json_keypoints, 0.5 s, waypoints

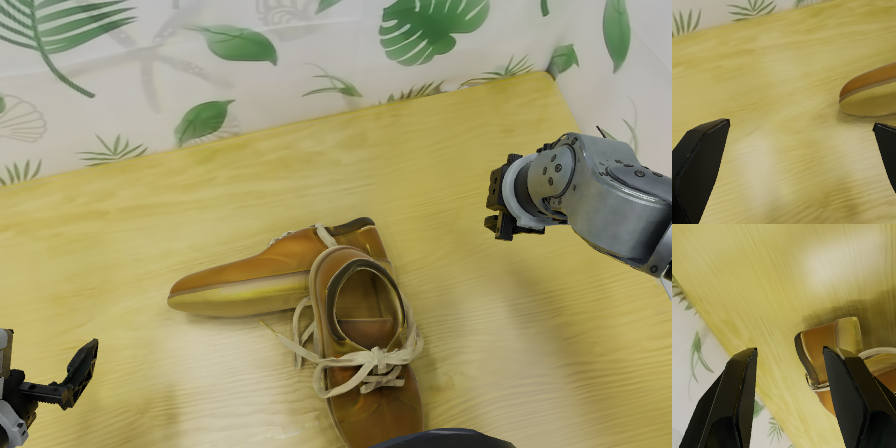R 322 -173 211, 35 3 -94, -87 39 -31, 34. L 287 291 182, 76 -28 -59, -34 -94 0, 81. Camera 110 43 731, 40 -9 -91, -23 -97 0
{"right": {"points": [280.4, -176.2, 323.4, 346.0, -183.1, 219.5, 298.7, -162.0, 202.6]}, "left": {"points": [195.8, 324.1, 252.0, 270.0, 243.1, 181.9, 304.5, 338.4, 181.7]}}

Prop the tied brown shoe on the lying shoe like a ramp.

{"right": {"points": [282.7, -177.6, 324.3, 349.4, -186.2, 221.1, 301.2, -164.9, 203.2]}, "left": {"points": [196.8, 324.4, 252.4, 270.8, 243.4, 182.1, 305.5, 338.8, 182.0]}}
